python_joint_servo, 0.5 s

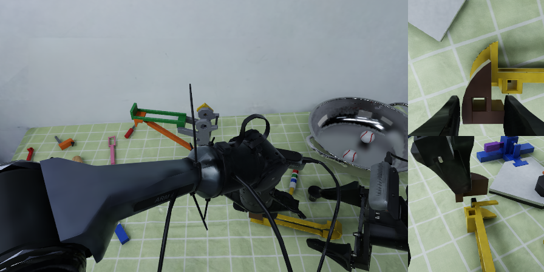R joints -23 97 -16 -89 -66 11, 241 -178 94, 45 79 -42, 88 -47 4, 100. L joints -56 116 -88 9 51 -42, 277 -64 73, 22 -11 -97, -34 -94 3, 30. Camera 13 14 547, 71 4 -70, 0 -100 -7
right.servo_j([-0.394, 1.690, -0.272, -1.549, -1.146, 0.199])
right.gripper.move(0.100)
left.servo_j([-0.974, 2.033, -1.532, 0.148, 0.898, -0.725])
left.gripper.move(0.030)

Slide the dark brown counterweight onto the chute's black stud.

left.servo_j([-0.976, 2.040, -1.527, 0.169, 0.851, -0.747])
left.gripper.move(0.000)
